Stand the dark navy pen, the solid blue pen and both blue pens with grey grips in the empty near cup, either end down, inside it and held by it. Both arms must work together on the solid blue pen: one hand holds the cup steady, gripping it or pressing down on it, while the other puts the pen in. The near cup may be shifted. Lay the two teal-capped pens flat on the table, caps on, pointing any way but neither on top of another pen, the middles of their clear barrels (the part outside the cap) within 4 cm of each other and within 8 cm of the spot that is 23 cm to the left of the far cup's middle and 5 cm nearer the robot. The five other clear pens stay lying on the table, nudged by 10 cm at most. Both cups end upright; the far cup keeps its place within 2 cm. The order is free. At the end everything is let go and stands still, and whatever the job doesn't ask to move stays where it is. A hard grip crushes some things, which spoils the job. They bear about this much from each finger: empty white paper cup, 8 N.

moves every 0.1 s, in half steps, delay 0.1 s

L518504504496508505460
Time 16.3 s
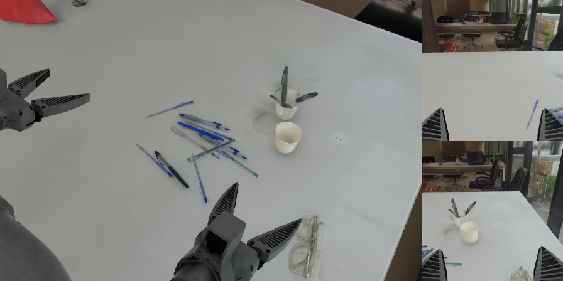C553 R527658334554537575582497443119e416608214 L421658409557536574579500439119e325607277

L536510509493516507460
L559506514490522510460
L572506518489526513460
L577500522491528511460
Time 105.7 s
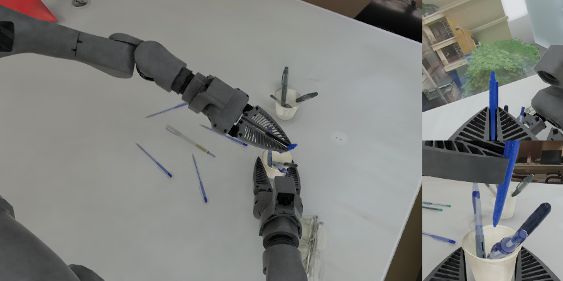C553 R540696381509532594600500491067e481648234 L543668371583533454444535425006e395604406

L500534500e510530486
L497528500e504524488
L496526498
L497522500
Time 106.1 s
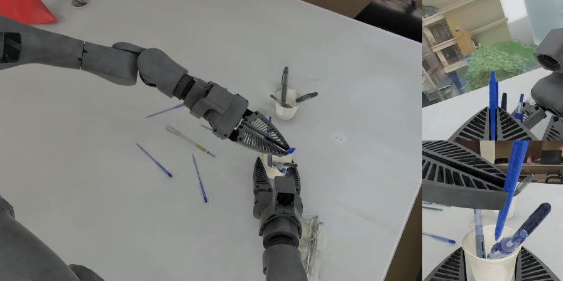C553 R540696381509532594600500491067e481648234 L543674372582532453444535425006e397609404

L499516498
L498514497
L497514500
L496518501
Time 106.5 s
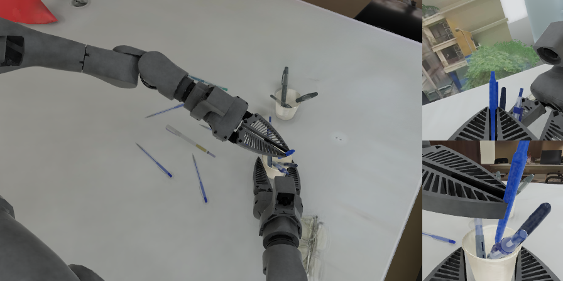C553 R540696381509532594600500491067e481648234 L543676373583532453444535425006e398610403

L497516500
L498512497
L497508495
L497506495
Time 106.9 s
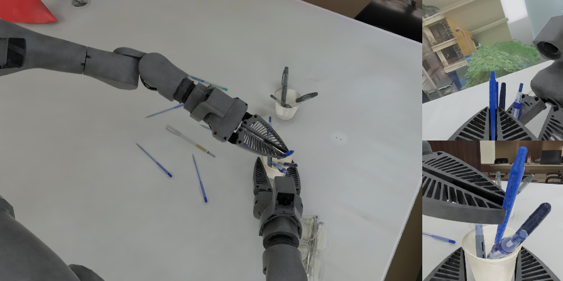C553 R540696381509532594600500491067e481648234 L543677373583532453444535425006e399610402

L497506495
L498504497
hold
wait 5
L500500500500500500516
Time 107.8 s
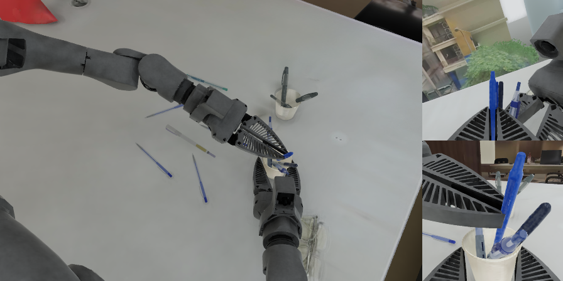C553 R540696381509532594600500491067e481648234 L543678373582532453444535425006e399611402

L500500500500500500516
L500500500500500500511
hold
hold
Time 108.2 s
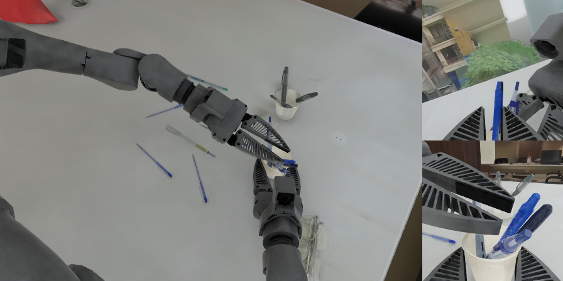C553 R540696381509532594600500491067e481648234 L543678373582532453444535425021e398611402

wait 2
L489488505
L480476509
L471466518
L466456522
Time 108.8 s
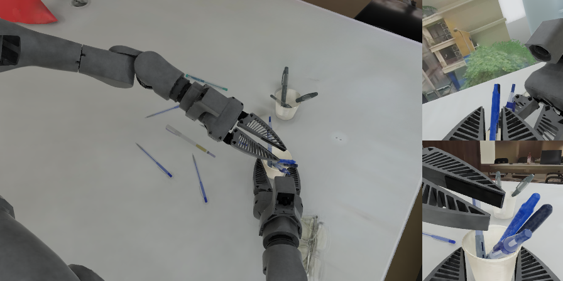C553 R540696381509532594600500491067e481648234 L540676373582532452443535426021e395609404

L462452527
L460448531
L465456530
L471464525
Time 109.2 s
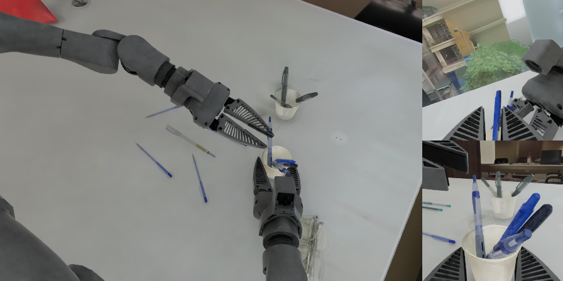C553 R540696381509532594600500491067e481648234 L532667376582532453443535425021e386604407

L486478515e475496503
L497488510e487502499
L497504500
L500504500
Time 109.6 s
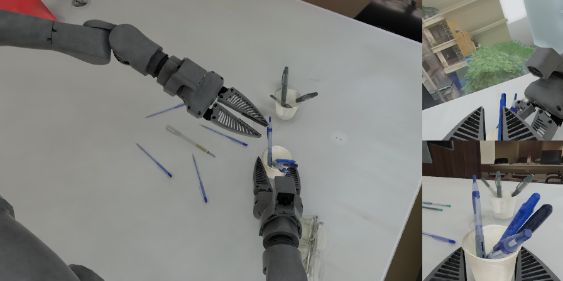C553 R540696381509532594600500491067e481648234 L530663379582532453444535425021e381602408

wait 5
R500500500500500500507
R500500500500500500507
R500500500500500500505
hold
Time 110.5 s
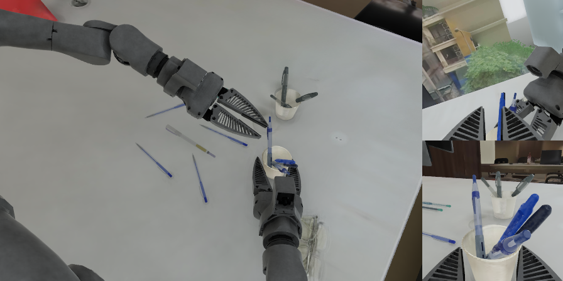C553 R540696381509532594600500491072e481648234 L529663379582532453444535425021e381603408

hold
hold
R500496486500500500527
R498490470500500500527
R496486463501500502514
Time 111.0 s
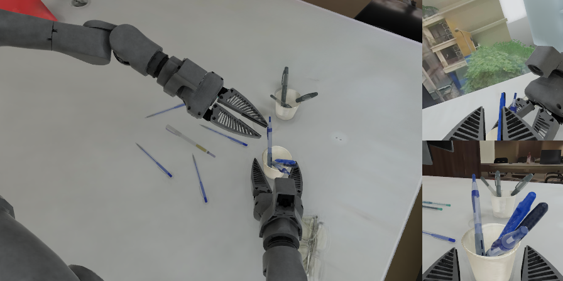C553 R540696379509533594600500491091e481647232 L529663379582532453444535425021e381603408

R493490466
R494492470
R494492475
R494492482
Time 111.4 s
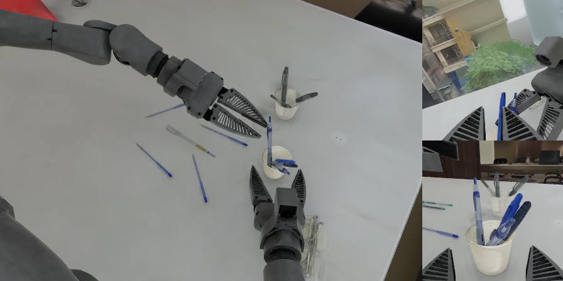C553 R539694373509532594600500491098e479645227 L529663379582532453444535425021e381603408

R497494485
R499494488
R497494490
R497492490
